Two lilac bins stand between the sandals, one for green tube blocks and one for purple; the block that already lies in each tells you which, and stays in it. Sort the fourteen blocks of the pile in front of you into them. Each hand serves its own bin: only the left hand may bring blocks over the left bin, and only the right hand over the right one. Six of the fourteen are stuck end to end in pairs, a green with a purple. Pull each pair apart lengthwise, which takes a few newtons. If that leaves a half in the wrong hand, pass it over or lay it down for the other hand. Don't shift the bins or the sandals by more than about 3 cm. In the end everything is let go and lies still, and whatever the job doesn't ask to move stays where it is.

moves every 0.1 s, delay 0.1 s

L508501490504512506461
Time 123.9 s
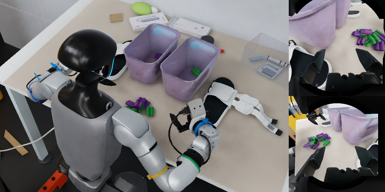C547 R537709431457528586590501544082e525697357 L479715479590543494489509401082e414696445

L516502480509525512461
L520503473513534517475
L519506471514535519494
L517507471515535519500
L515507472516535519500
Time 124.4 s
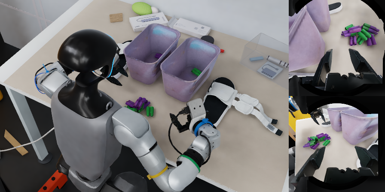C547 R537709431457528586590501544082e525697357 L489714469570563467444519419044e422691455

L513507474517534519500
L512506475518534518500e534477522
L510505477519533518500e534474519
L508505478520533518500
L507505480521532517500
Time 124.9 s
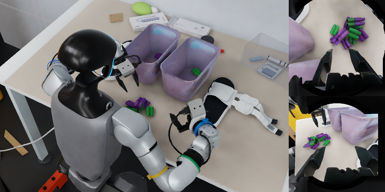C547 R537709431457528586590501544082e525697357 L496714458531587461408518465044e437682463

L506504483522532516500
L505502486524531515500e538470503
L504502486525531515500
L503503487525530515500
L503504487525530515500
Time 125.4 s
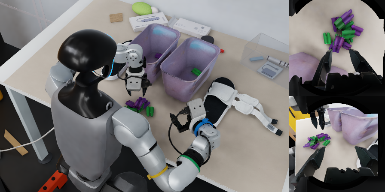C547 R537709431457528586590501544082e525697357 L499714449498599487402500518044e453672465

L500504495517519510500
L499503501508507505500
L499500504
L502498503
L503497503
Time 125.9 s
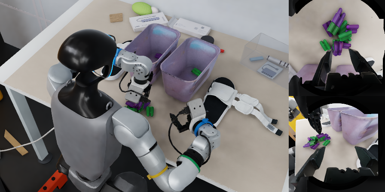C547 R537709431457528586590501544082e525697357 L499715446488599502407487535044e461666462

L503497503
L503497502
L502498501
L501499501
hold
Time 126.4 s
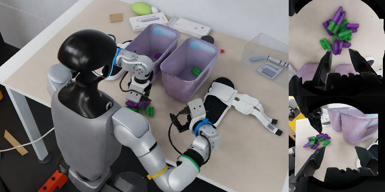C547 R537709431457528586590501544082e525697357 L499715447488599503407487534044e461666462

hold
L501507501500503499500
L502516502500506499500
L501521502500506500500
L499521501500504501500e504498498
L498517501e504493498
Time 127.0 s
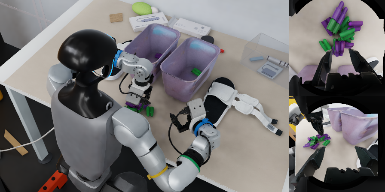C547 R537709431457528586590501544082e525697357 L500720448490599505408489539044e462667462

L497515500
L496512499
L498506498
L498504498
L498503498
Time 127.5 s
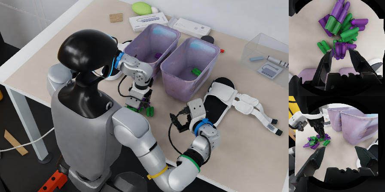C547 R537709431457528586590501544082e525697357 L500723448489599505409488539044e463666462

L498503499
L498503499
L498502499
L499501499
hold
hold
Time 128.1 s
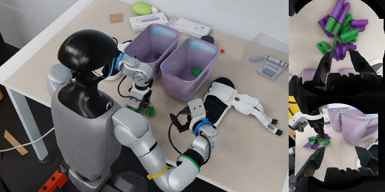C547 R537709431457528586590501544082e525697357 L500724448489599505409488539044e463666462

hold
R500500500500500500464 L500500500500500500460
R500500500500500500464 L500500500500500500460
R500500500500500500477 L500500500500500500471
R500500500500500500494 L500500500500500500476
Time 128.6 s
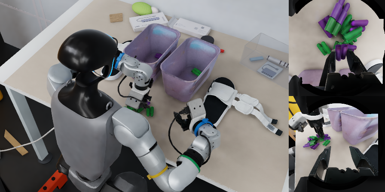C547 R537709431457528586590501544047e525697357 L500724448489599505409488539025e463666462

L500500500500500500476
L500500500500500500476
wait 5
R493503508496503505500 L500483500
R486505516493506510500 L500467500500499499490
R480506520491507512500 L503455506494486492490
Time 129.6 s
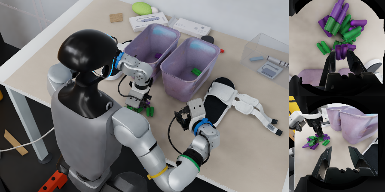C547 R536710433460530587591506540046e525698358 L499719449488599505409487538025e460664462

R480506518491506511500 L504454511489474486490e472472509
R482506515491505508500 L504458517486465483490e465475509
R483506513491505507500 L505461515485465482490
R483505511492505505500 L504466517485464482490
R483505510492505504500 L505465520486463481490
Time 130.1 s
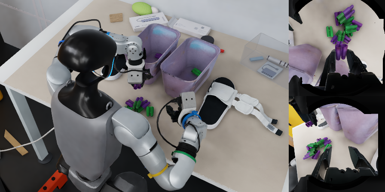C547 R529713440465536586593521529046e525700361 L500702457513598487401512492025e448655465

R483505509491505503500 L505467521486463482490
R482505508491504502500 L505468524487462482490
R482506506491504500500 L505470527487462483490
R482507505490504499500 L505472529487462483490
R481507504490504497500 L506477534487462484490
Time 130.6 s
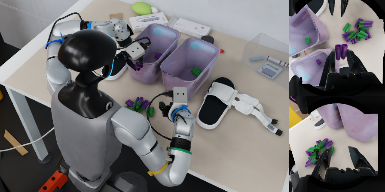C547 R524714444473546584595524518046e525703367 L501690468546588486428527437025e438654466

R480507503489503496500 L506481539487460486490
R480510499488503493500 L510490543487459488490
R480511498488502491500 L511497547487458489490
R480513494487501487500e493508525 L514509548489459493490
R481514491486500485500e502500519 L513516552491458495490
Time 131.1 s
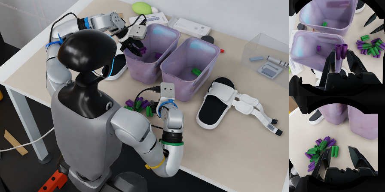C547 R517717445485561578599516507046e523706376 L506688486563578504482520404025e439657466

R480514489487497486500 L510521548494462498490
R478514489488495489500 L506521544497466500490
R486509492492496493500 L503512528499479501490
R489506495496497498500e508494499 L499503515500490500490
R493502499 L497497507501496500490
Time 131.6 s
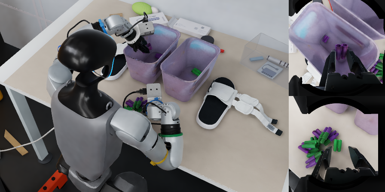C547 R512721442494573568600500509046e525705380 L509697500557579523522513403025e449662466

R497501500 L499496503
R497500500 L500496502
L501496501
R498501500 L500496501
L500496501
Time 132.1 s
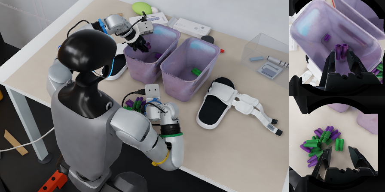C547 R511722442493573568600501509046e526705380 L509697500556579524523513404025e449662466

L500497501
hold
hold
hold
hold
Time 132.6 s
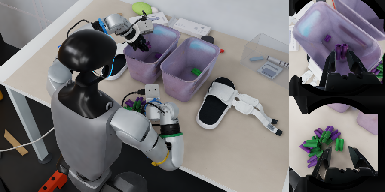C547 R511722442493573568600500509046e525705380 L509696500557579525523514404025e451663466

R500504504500500500495 L509507509504498501490
R499508508500500500495 L517514517509497503490
R501513510 L519530524513496506490
R504516510e504497498 L516542524514497508490
R504516508e511492494 L507547519512499509490
R501514507 L494547517509500509490
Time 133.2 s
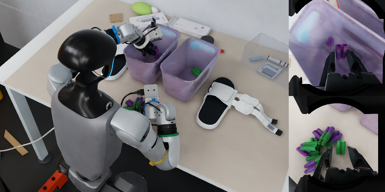C547 R511727445494574567600499510041e524706381 L517709506551578537523528407025e461667463

R497510507 L488540513506501507490
R501509506 L490534508504502505490
R502506503 L494520503502502503490
R503503501e505496499 L498510501502502502490
R503501500e505496499 L498504501
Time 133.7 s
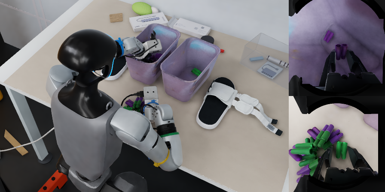C547 R510730447493573568599500510041e526705380 L514720510547579540521534408025e464673460

L498504500
L498504499
L498505499
L498503500
L498502500
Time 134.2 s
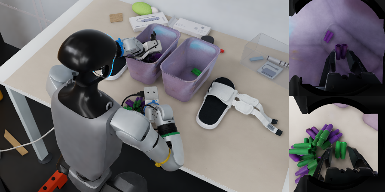C547 R510730447493573568600500510041e526704379 L514721510546579541520535409025e464674460

hold
hold
hold
hold
R500500500500500500460 L500500500499500500519
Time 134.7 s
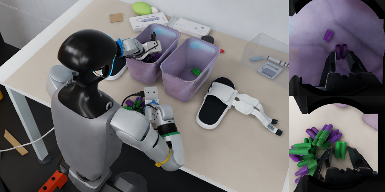C547 R510730447493573568600500510041e527704379 L514721510546579541520536409025e464674460

R500500500500499500460 L500500500499500500519
R499500500500499500474 L500500501500500500515
R499500500500499500475 L503498500
R499500501500500500476 L502498500
R499500501500500500476 L502498499
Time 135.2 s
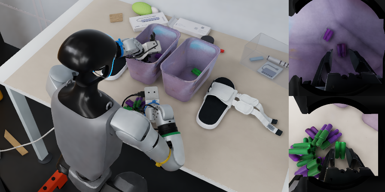C547 R510730447493573568600500510026e527704379 L513722510546579540520535408042e464674460

L501498500
hold
hold
hold
hold
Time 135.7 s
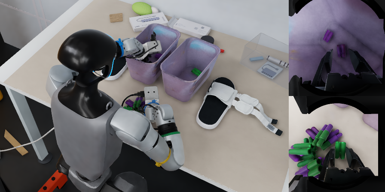C547 R510730447493573568600500510026e527703380 L514722509546579540519535408042e462673461

R500491499 L503485497499502497500
R501482498 L508470493497505495500
R500465500502495501490 L509451484495511490500
R499453503504490502490 L509443475494516487500
R499443508508483501490e533460513 L505441462496523486500
R501442512509480501490e532455510 L500443456498527487500
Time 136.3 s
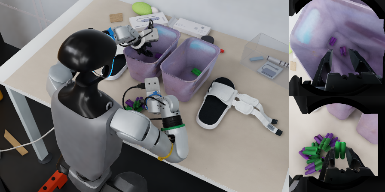C547 R511714449488570571598497520026e532697386 L514702506560574530510531405042e452666465

R502443515510479501490 L499452443502534490500
R504445517509481501490 L494459441506536493500
R518452518508488498490 L496471434511540496500
R521458519506491498490e513460500 L494482435514541499500
R525469521504497498490e509464499 L492498440517541502500
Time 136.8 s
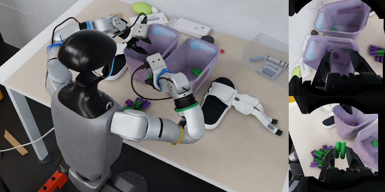C547 R513691456467561572588492546026e540681391 L510686483574567502465541416042e436660467

R527477523 L489509446518540505500
R529488525498504501490 L487523451518539508500
R536495526496508500490 L485530456518538510500
R540503526493512499490 L484540464517537512500e503515502
R540508527493514498490 L484543470517537513500e508517503
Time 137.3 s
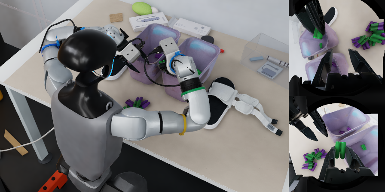C547 R525687466471564571590493543026e541670396 L504696462558579481422549462042e433661466

R544515527490517495490 L486549482515535516500
R547521525488519492490 L487551491515532518500
R544523520488518490490 L490550504511521518500
R540521514490517489490 L491545514508512516500
R526511507494510493490 L495527512503505510500
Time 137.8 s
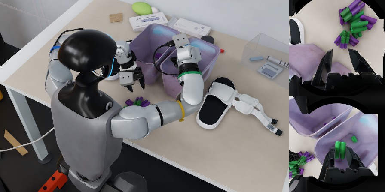C547 R540696476494578563597489523026e537666406 L500716459527594479405529508042e440667467

R516500503499506496490 L497512507501501504500
R508494501501502498490 L499503501
R503493502
R503493502 L501500498
R503493502 L501500498
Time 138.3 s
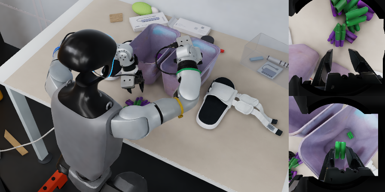C547 R543698476499580560597487519026e536665409 L498720461523596481404525509042e443669467

R502494502 L502499498
R502496501 L502498499
R502497501 L502499499
R501498500
hold
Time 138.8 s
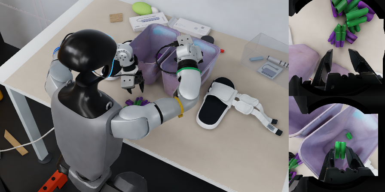C547 R544697477500579561597486519026e535665410 L499720461523595481404526509042e443669467

hold
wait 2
R499513513498502495490 L503508498
R498525527496505491490 L505516496
R505544527498509496490 L505521498
R513556517500513503490 L502521501
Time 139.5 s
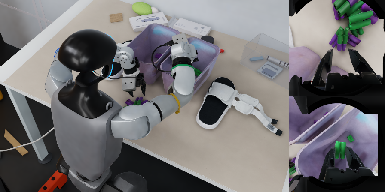C547 R541704484505580560597482517026e530667415 L501724458524595479404527509042e444671467

R517553507503513506490 L500516502
R505545507503509507490 L499512501
R507525502503506503490 L499508501
R503512501501503501490 L498505501
R502503500 L498503501
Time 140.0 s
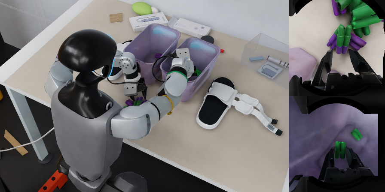C547 R545721486507579561599490502026e525674419 L501728459525595480404527508042e445674466

R499501501 L498502501
L498502501
R498501501 L498502501
R498501500 L498501501
hold
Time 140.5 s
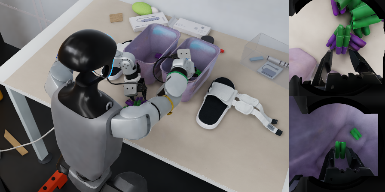C547 R545721486507579561599490502026e525675419 L501728459524595480404526509042e445674466

hold
R501502499
hold
hold
hold
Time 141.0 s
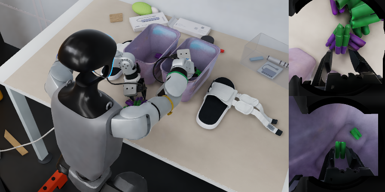C547 R545721486507579561599489503026e525675419 L501728459524595480404526509042e445674466

hold
R499500500500500500516 L500500500500501500460
R499500500500500500516 L500500500500501500460
R499500500500500500513 L500500500500500500472
L501500500500500500472
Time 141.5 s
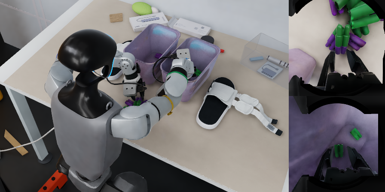C547 R545721486507579561599489503040e525675419 L501728459524595480404526510029e445674466

L501500500500500500472
hold
hold
hold
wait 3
R500482498499495495500 L500492500
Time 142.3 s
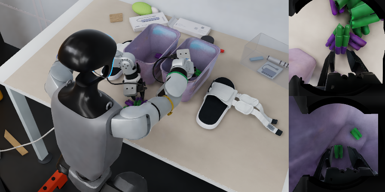C547 R545721486507579561599489503040e526673418 L501728459524595480404526509029e445673466

R499463496497489490500 L499484500
R493444488500482490500 L498474500497497498490
R481437482503476495500 L498468500494493497490
R463441471510469505500 L496476501488485495490
R448447464515464513500 L494486501483479495490
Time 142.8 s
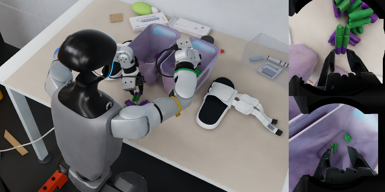C547 R544699479499576565595480525040e535669408 L499720460527594477404527501029e441671467

R435458458519458515500 L494495504479473494490
R429464455521455514500 L495499506478470493490
R433484451520458511500 L497500510478468493490
R434496451519460509500 L499499511478467493490
R447521464516473509500 L504497507479470493490
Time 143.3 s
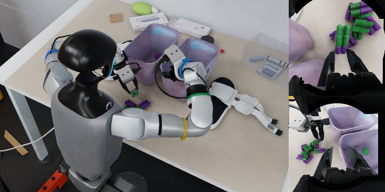C547 R519694457446556563570488570040e542674386 L496721463546582466417527452029e432673466

R459534480515484509500 L506496505480473494490
R474539498513497508500e487544489 L510494499484481496490
R486537508511504506500e485541495 L511494496487487497490
R495521509507505503500 L508495497492493498490e500507499
R504506507505504499500 L504497498496496498490
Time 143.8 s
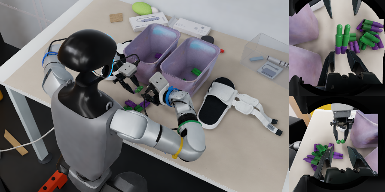C547 R506709453433538564564487575040e539688378 L499720463560571463435516426029e429675465

R504501502 L501497501
R503500501 L500498501
R502500501
R502500500
R502500500
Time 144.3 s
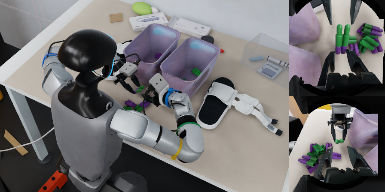C547 R506710454434539565565485575040e538689378 L499719463561570463436516425029e429676464

R502499501
R501499501
hold
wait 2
R493502506501499499500
R486504511501498497500
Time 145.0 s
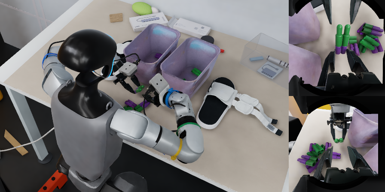C547 R506710454435538566565484574040e538690379 L499719463561570463436516425029e429676464

R484508513500498497500
R485511511
R488510510
R491509509
R495506505
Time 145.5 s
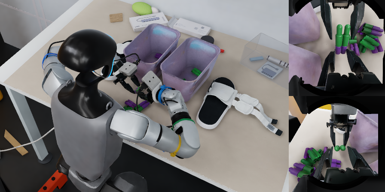C547 R500712460434538565563482575040e537692384 L499719463561570463436516425029e429676464

R498504501
R499502500
R499502500
R499502499
hold
hold
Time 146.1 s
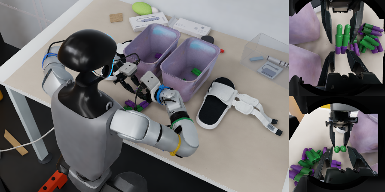C547 R499713460435539565564482575040e536693385 L499719463561570463436516425029e429676464

hold
hold
R500500500501500500461
R500500500501500500461
R500499500501500500473
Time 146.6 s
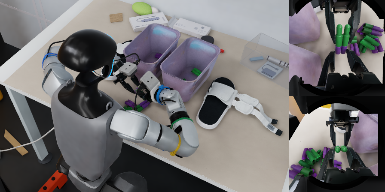C547 R499713460435540565563482575029e536693385 L499719463561570464437516425029e429676464

R500499500500500500473
R500500500500500500473
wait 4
R501498499 L499502501
R502496498 L498504503
R503493496 L497506505
R503492496 L496509506
R503490496 L494510508
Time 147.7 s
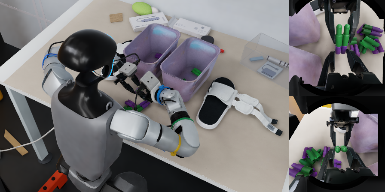C547 R500713459435541565563481575029e537692384 L500719462563567461435519427029e429677464

R503490496 L492512510501498504490
R502490497 L492512511501497505490
R500491499 L490513512501496506490
R500492500 L490513512502495506490
R499496500 L495505504
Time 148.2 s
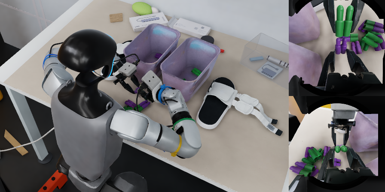C547 R501710458435540565563481575029e537691383 L498722466561570463436516425029e430678464

L500501499
hold
hold
hold
hold
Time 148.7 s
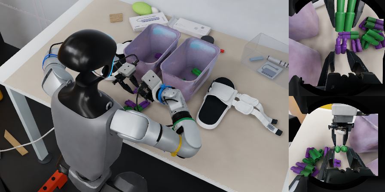C547 R501710458435540565563481575029e538689383 L498722465561570463436517425029e428677464

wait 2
R508484498501499494490 L494487498502502501490
R516468496503498488490 L489475495505504502490
R526452497504501482490 L489452497508502501490
R530446500503504481490 L493435497509499500490
R536451509500511483490 L502426505507490498490
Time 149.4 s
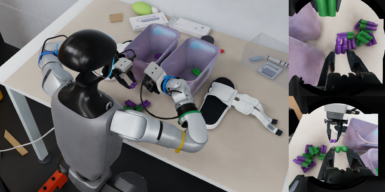C547 R509695458444549567558465574029e541680385 L494708466560575470434524428029e426669464

R539460518498516487490 L509426509504483496490
R545478529493522491490 L520438525500471495490
R552491536490528493490 L525450540497462495490
R552513538485530493490 L530479555495456499490
R555528536482532493490 L528500567495452503490
